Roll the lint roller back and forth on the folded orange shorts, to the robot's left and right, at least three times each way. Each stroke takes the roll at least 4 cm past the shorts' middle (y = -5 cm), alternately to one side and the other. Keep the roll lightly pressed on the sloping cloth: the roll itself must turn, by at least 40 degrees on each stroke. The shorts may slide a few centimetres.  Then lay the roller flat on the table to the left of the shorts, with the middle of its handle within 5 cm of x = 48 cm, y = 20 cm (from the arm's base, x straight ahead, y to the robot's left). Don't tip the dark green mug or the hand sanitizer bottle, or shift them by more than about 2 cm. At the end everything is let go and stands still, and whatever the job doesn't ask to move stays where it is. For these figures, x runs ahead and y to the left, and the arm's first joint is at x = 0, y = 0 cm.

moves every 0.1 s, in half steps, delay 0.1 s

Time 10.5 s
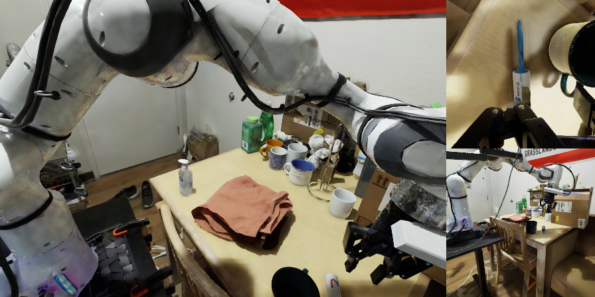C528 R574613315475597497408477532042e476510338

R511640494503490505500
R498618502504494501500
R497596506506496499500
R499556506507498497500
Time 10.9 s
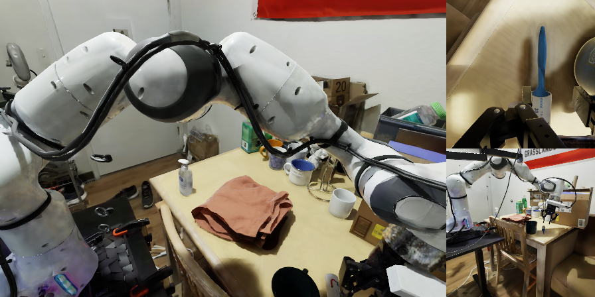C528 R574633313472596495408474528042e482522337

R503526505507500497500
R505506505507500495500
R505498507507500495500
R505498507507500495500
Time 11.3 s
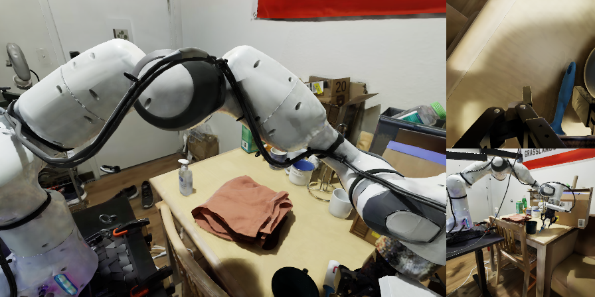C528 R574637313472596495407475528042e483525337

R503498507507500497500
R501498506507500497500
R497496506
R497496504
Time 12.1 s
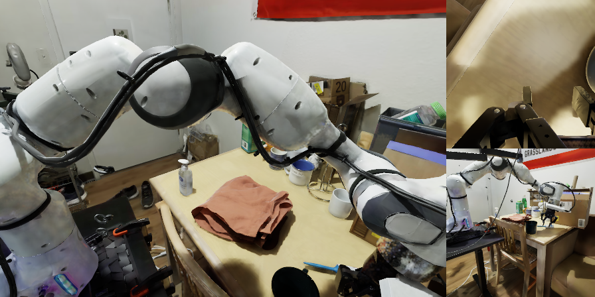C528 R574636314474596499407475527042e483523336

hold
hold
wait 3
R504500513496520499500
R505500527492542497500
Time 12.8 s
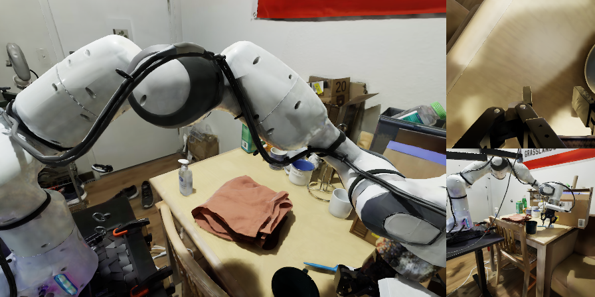C528 R574637315474597500408475531042e483523337

R509500544489566496500
R509500552485580493500
R508498556483590493500
R506496556481594493500
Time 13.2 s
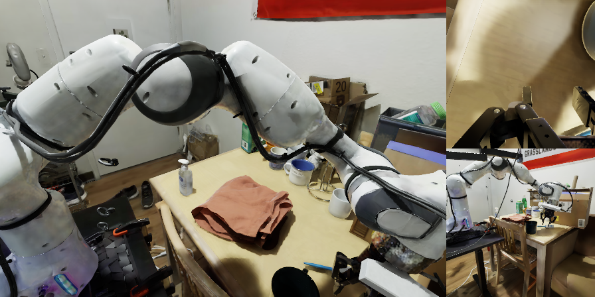C528 R576637322477597503422480559042e482522340

R504494556483596495500
R504494556483596495500
R505494554483596495500
R505496552483596493500
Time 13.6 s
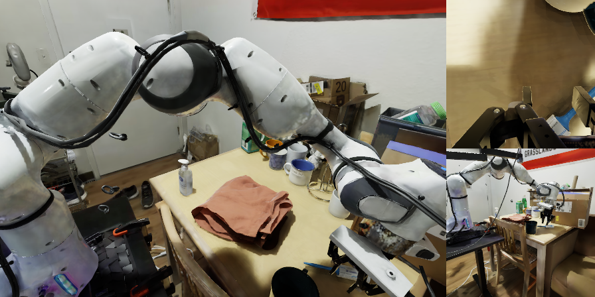C528 R578637332484598506462488592042e480521347

R503496551483596493505
R503496551483594493505
R500496545485582495500
R502494537487570496500
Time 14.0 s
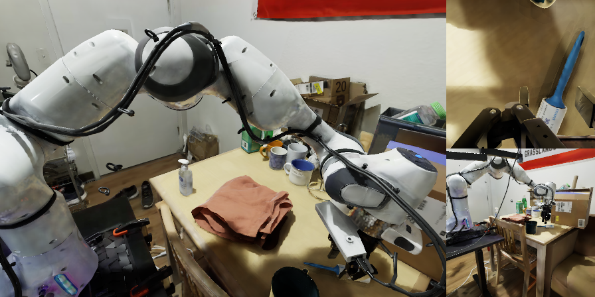C528 R579637340489599505501495600047e478519352

R500494520490548498500
R499494506494530499500
R500496498496516499500
R501496494498510500500
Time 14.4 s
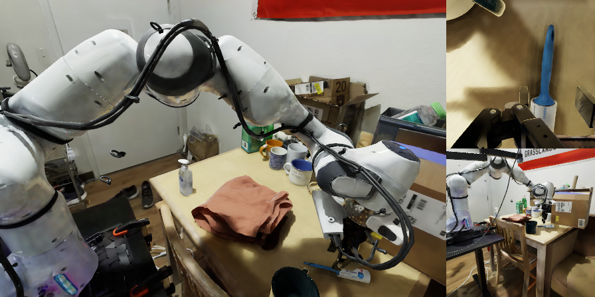C528 R579637342491600503518498598047e477519356

R501496496498508500500
R500496500498506500500
R500496502
R500496502
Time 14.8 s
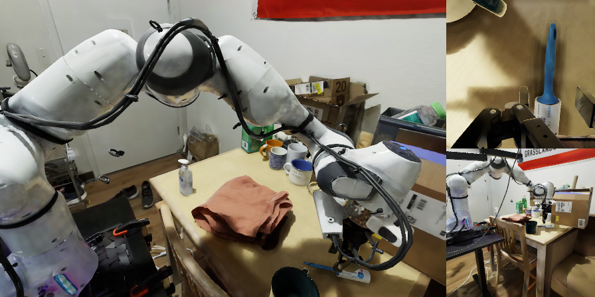C528 R579637342491600503521499598047e477519356

hold
hold
hold
hold
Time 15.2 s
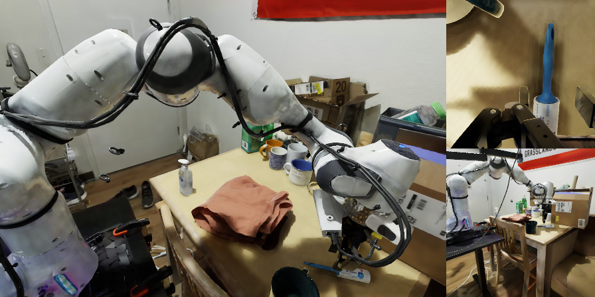C528 R579637342491600503521499598047e477519356

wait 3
R497520506
R497536508500502502500
R496548510
R502548511
R505548507
R508546503
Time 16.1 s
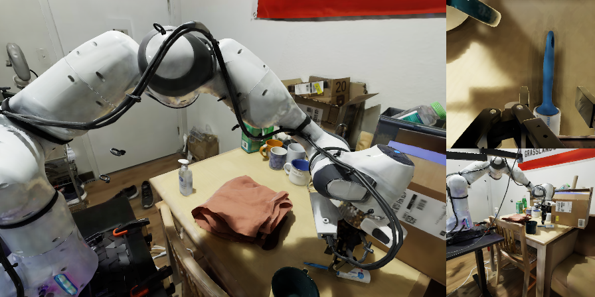C528 R577641343490599503522499598047e477520357

R510540502
R510538502
R510536502
R512536502
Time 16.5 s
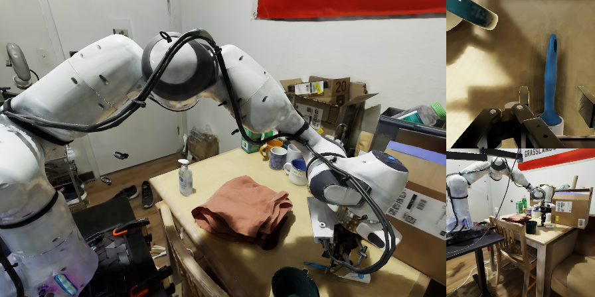C528 R576644343490599502522500598047e477522357

R512536502
R512530502
R512526502
R514520500
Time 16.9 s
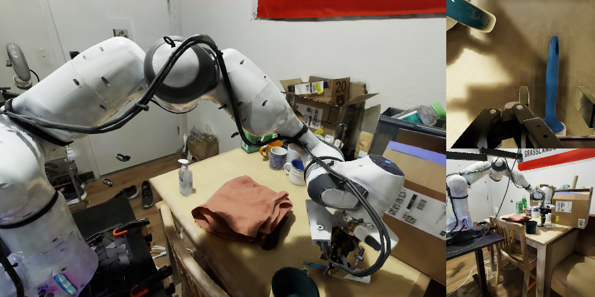C528 R576647343490599502522500598047e478523358

R514518500
R514516500
R514516500
R514516500
R514512500
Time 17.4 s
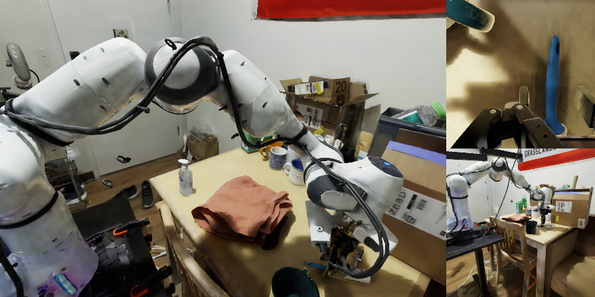C528 R576648343490599502522500598047e478524357

R512508502
R508502501
R504500503
hold
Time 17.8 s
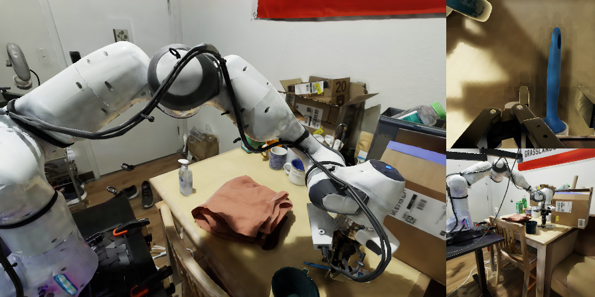C528 R578649343491600502522500598047e479526357

R498498502
R496498499
R494498499
R494498499
R494498499
R494498499
R494498499
R494498499
R494498499500500500460
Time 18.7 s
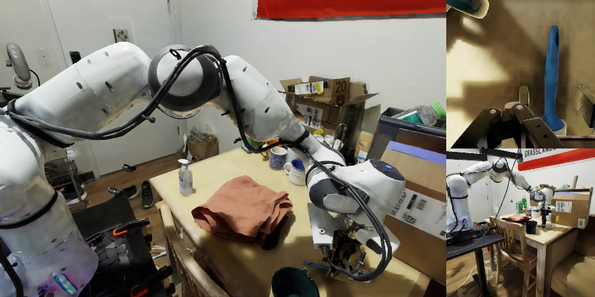C528 R578649344491600503522500598046e479526357

R494498499500500500460
R494498499500500500460
R496498499500500500466
R496498501500500500476
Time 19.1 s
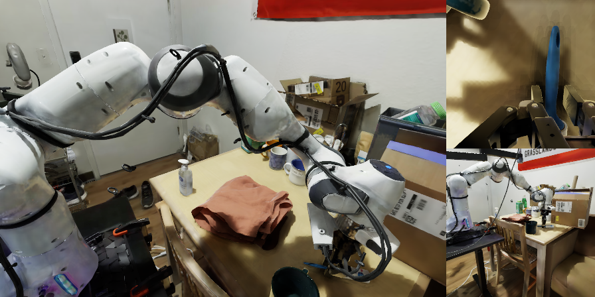C528 R578649343491600502522500598015e479526357

R498496502500500500486
R498496502500500500489
R498496502500500500490
R498496502500500500490
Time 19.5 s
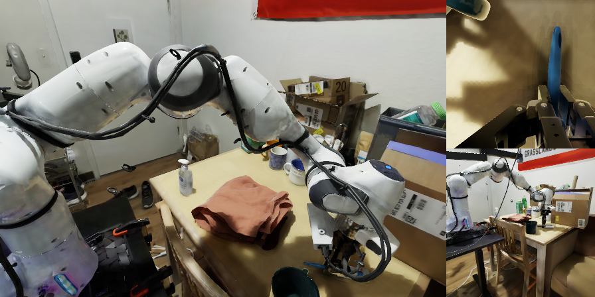C528 R578649343491600502522500598011e479526357

R498496502
R498496502
hold
hold
R500452498
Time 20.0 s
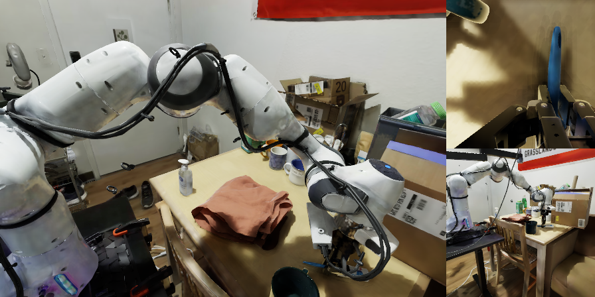C528 R577649344491600503522499598011e478524357

R500406498
R500364498
R494340499
R470342507499492506490
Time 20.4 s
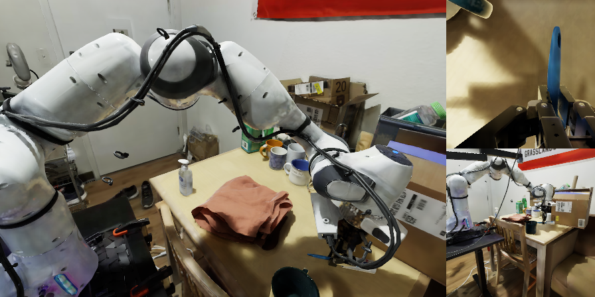C528 R580634344492600503522498597011e475517357

R447354515497484508490
R415402532496470511490
R392444546494458513490
R377480554493450515490
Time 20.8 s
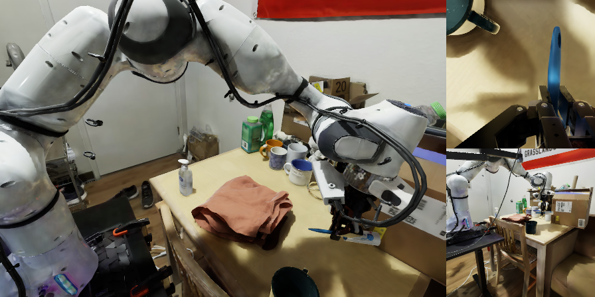C528 R572615349489599502512499599011e467505357

R373498555493446515490
R375502551496444513490
R382498548496442511490
R388494547499442508490
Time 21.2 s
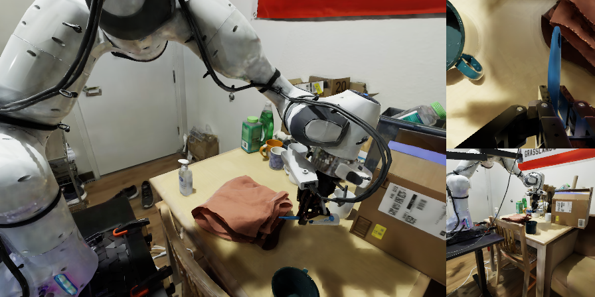C528 R552616359479598496487501599011e458496361

R392492548499444508490
R394490550499444506490
R398490551499444506490
R408502549499448504490
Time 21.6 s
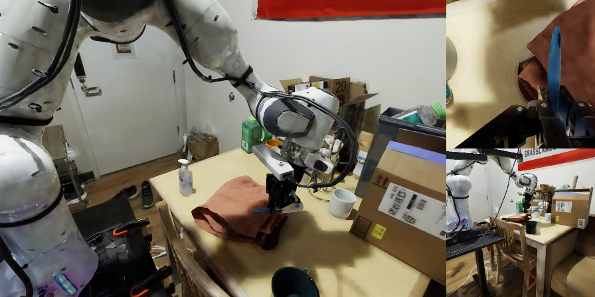C528 R533616369474596489461500592011e449489362

R419514547499454504490
R450532532500468500490
R478546521501478496490
R505536505501486494490
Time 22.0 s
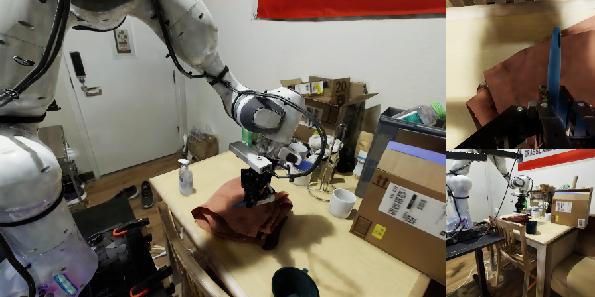C528 R520621377472595484446498584011e444486362

R519520495501492494490
R530508493499494494490
R534504494499494494490
R534502494499494494490
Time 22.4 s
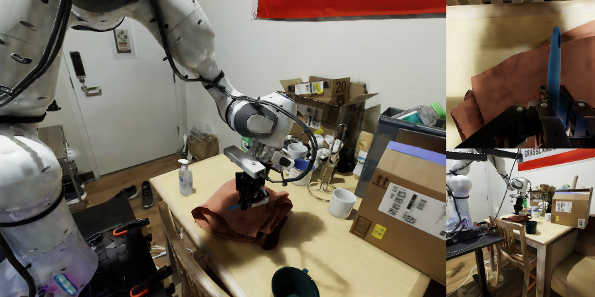C528 R518623377472595484445498583011e444486362

R534502494499494494490
R530502493499496496490
R523502496
R516502499
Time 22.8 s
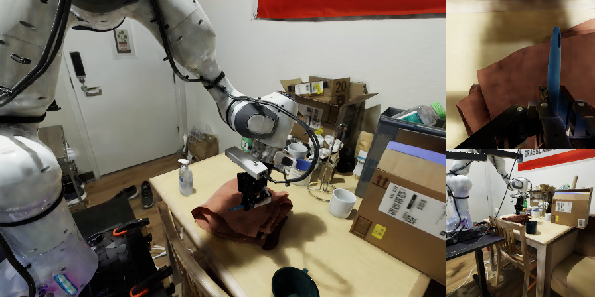C528 R521623376475595484443499582011e444486362

R512504502
R506504503
hold
hold
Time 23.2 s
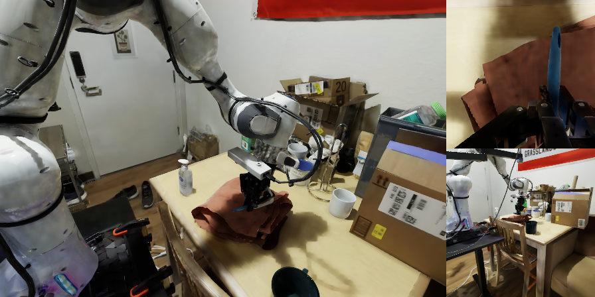C528 R522624376475595483443500582011e445487363

hold
R496496499
R496496499
R496496499
R496496501
R496496501
R496496501
R496506501
R496516501
R485520516
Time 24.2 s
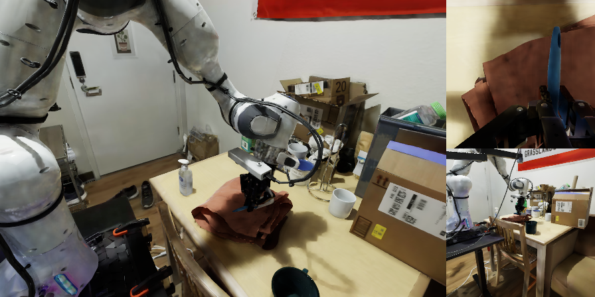C528 R522624376475595483443499582011e445488363

R474526530
R460526552
R447526568
R440526579
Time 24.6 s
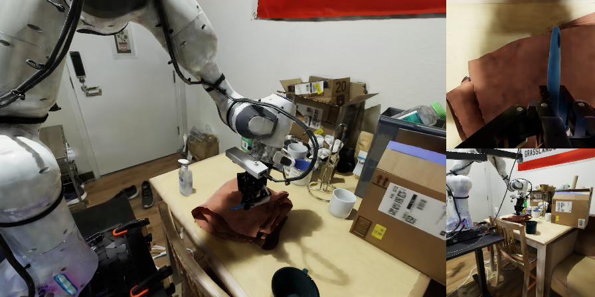C528 R519625382474595483441499581011e445488364

R453522561
R451522560500506498490
R450524562500508498490
R445526570500508498490
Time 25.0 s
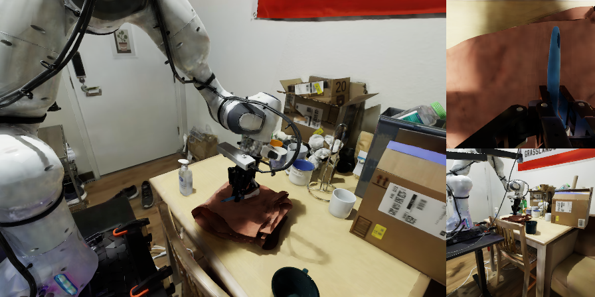C528 R512627392474595481440499580011e443488367

R453524557500508498490
R457520551500508498490
R461518546500508498490
R485508516502508498490
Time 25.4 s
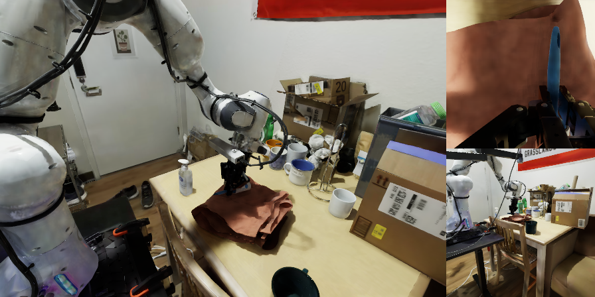C528 R505628401473595481440499580011e441488369

R504502489500508498490
R528496456500508498490
R542494434500508498490
R551490420
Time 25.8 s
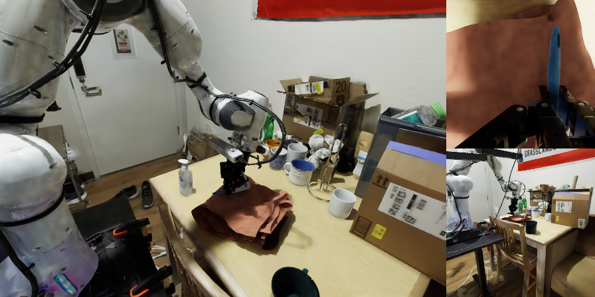C528 R508627397473595481442500582011e441488368

R540492436
R538490436
R540490434
R545488427
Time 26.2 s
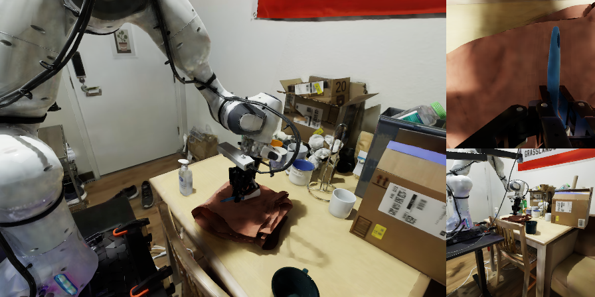C528 R515626387474595482444500583011e444488366

R535490441
R530496446
R527502452499498504490
R505508481
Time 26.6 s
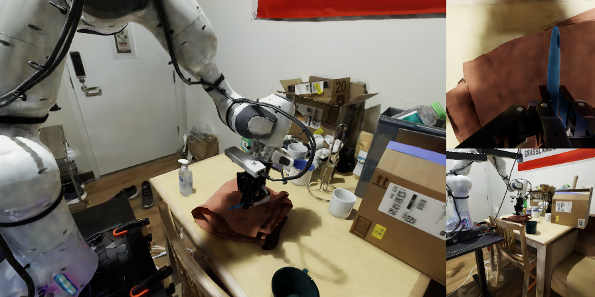C528 R521625379474595483444499583011e446488363

R489514506
R467518539
R450522562
R440522577
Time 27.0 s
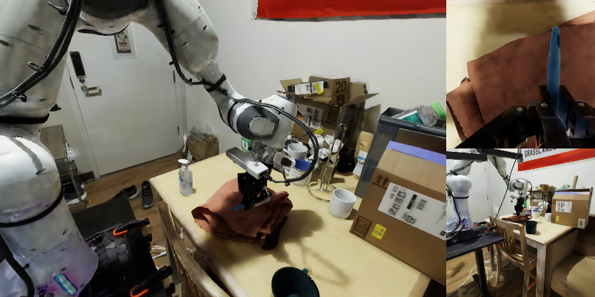C528 R519626382474595483442498581011e446488364

R449520560495504503490
R445522557495506503490
R443522557496506501490
R438522566498506502490
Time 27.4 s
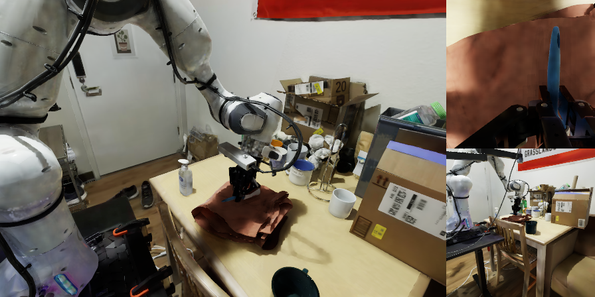C528 R512627393474595481441499580011e443488367

R448520554498506502490
R451518548498508502490
R456514543500508502490
R478506512500508502490
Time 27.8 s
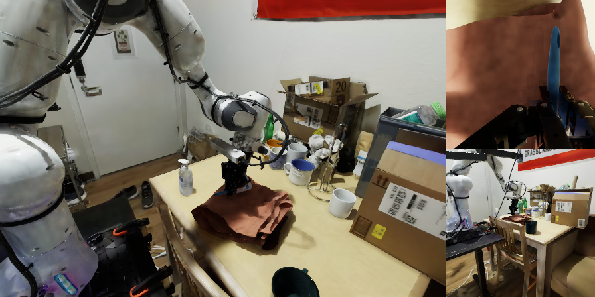C528 R506628401473594480440500580011e442489369

R498498486499508504490
R520494455499508504490
R536490431499508504490
R547488419499506504490
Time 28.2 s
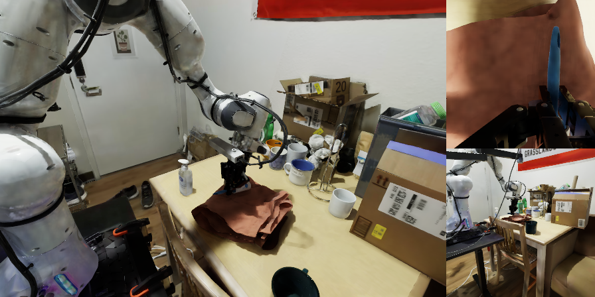C528 R509628396473594481442500582010e443489368

R535488437
R533490437
R536490435
R541488426
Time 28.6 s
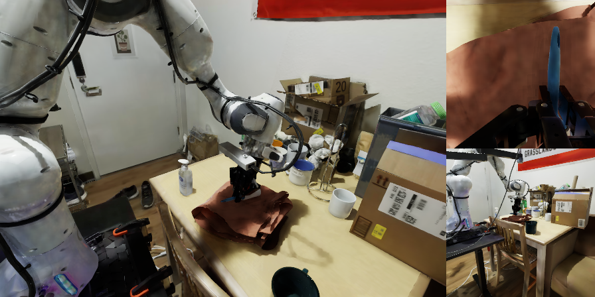C528 R515626387472594482444499583011e445489365

R533490441
R530496446
R527502452
R507510481
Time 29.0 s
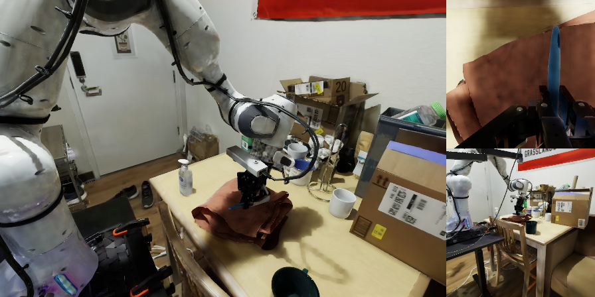C528 R521625379472594482444499583011e447489363

R488516508495498503490
R467520539495498503490
R450522562495498503490
R440522577493500503490
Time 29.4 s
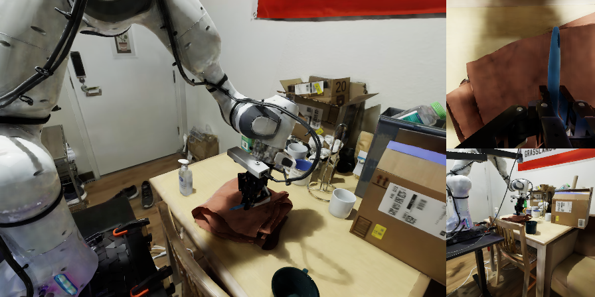C528 R519626382472594482442498582011e447489364

R449520558493502503490
R448522556495504503490
R448522556495506503490
R442522565498508502490
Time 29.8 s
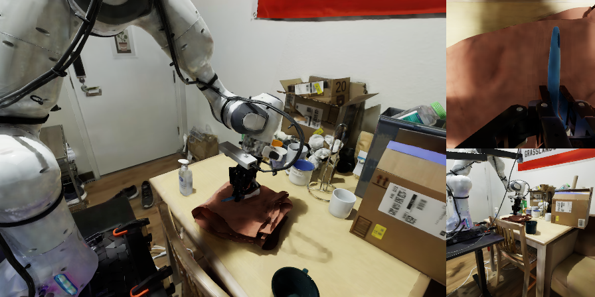C528 R512627392471594480441499580011e445489367

R450520552498508502490
R453518551498506502490
R456514545498508502490
R477506516497508504490
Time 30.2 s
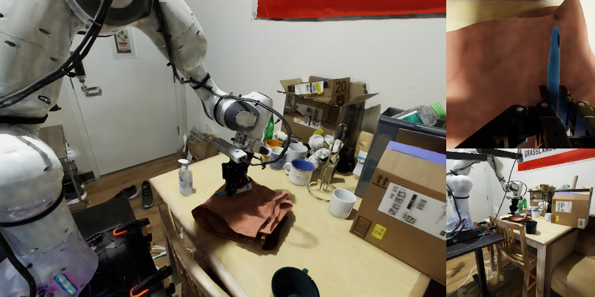C528 R506628400471594479440500580011e443489369

R498500487499508504490
R522494455499508504490
R538490434499508504490
R546488421
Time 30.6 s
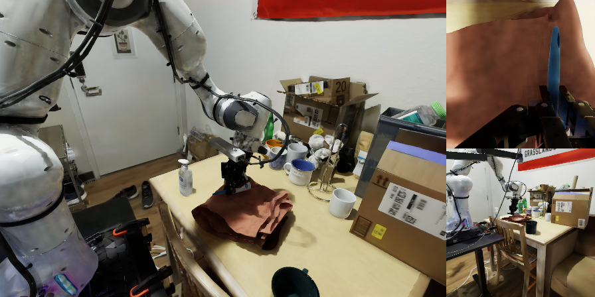C528 R508628397471593479442500582011e444489368

R535490437
R535490437
R536490435
R543490426
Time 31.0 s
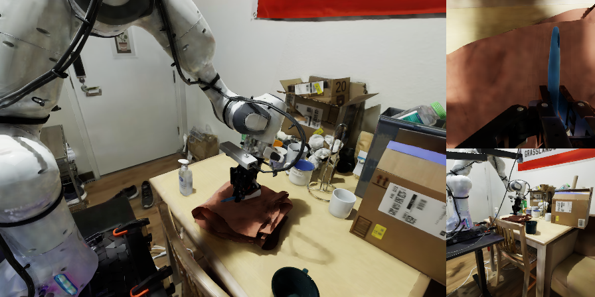C528 R515626387470593480444499583010e446489365

R533492441
R530498446
R527504452
R507510483495498503491
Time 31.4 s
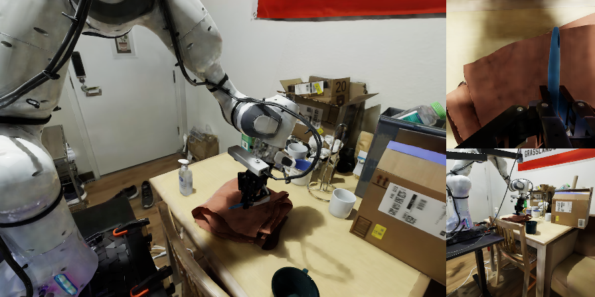C528 R521625379470593481444499583010e448489363

R488516508495498503491
R466522541495498503491
R452524563495498503491
R440524577493500503491
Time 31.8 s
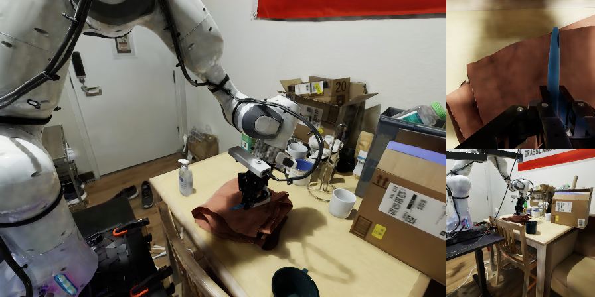C528 R519625382469593480442498582010e448490364

R451522558493502503491
R447522558495504503491
R447522558495506503491
R440524567497508504491
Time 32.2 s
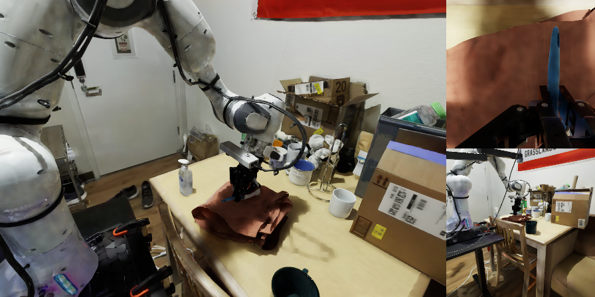C528 R512627392470593478441499580010e446490367

R450522554498508502491
R451518550497506504491
R456516545498506502491
R464500534498508502491
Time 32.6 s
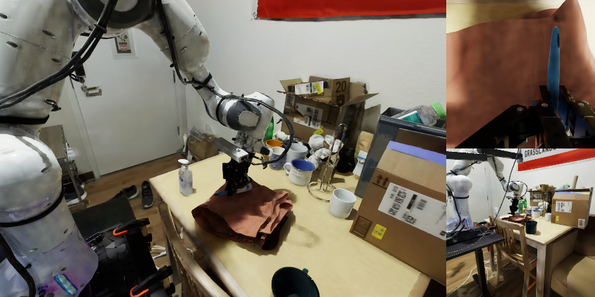C528 R506628400469593478440500580010e444490369

R471484525498508502491
R469464529500508502491
R463444538500508502491
R468450533500508502491
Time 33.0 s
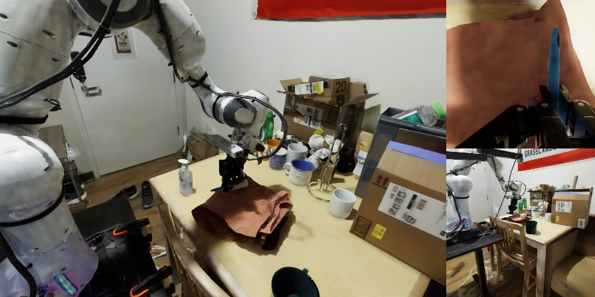C528 R503624405469592477441500581010e442489369

R473464524500508502491
R480482511500506502491
R485496503500506502491
R486500502498506502491
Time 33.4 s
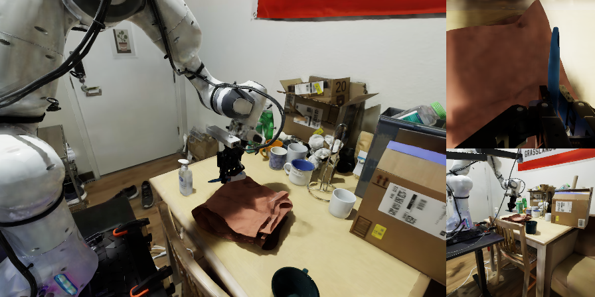C528 R502621407469592478441499581010e440488369

R486500500498506502491
R486500502
R489500502
R491500503
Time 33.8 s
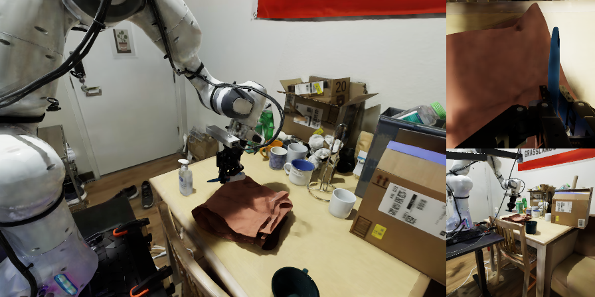C528 R501621407468592477442500582010e440488369

R494500499
R499500496
R501500496
hold
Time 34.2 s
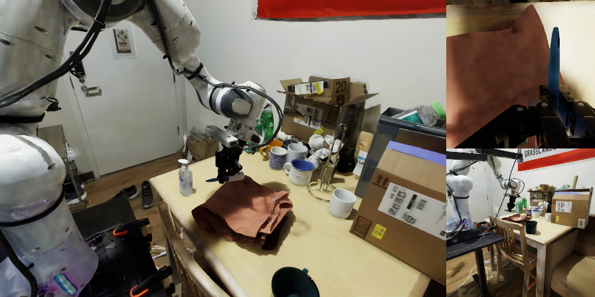C528 R500621407468592478443500582010e440488369

hold
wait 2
R487488526503506496491
R477478553505512493491
R469470572506518489491
